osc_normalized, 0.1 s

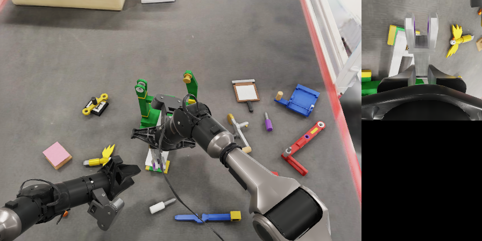R 410 46 104, 17 42 -89, -14 91 40, 18. L 314 100 117, 49 -69 -53, 32 -42 85, 39. Camera 22 -23 795, 56 0 -83, 1 -100 0

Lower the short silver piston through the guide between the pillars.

[-0.001, 0.019, -0.001, 0.009, 0.015, -0.010, 1.00, 0.000, 0.000, 0.000, 0.000, 0.000, 0.000, 0.12]
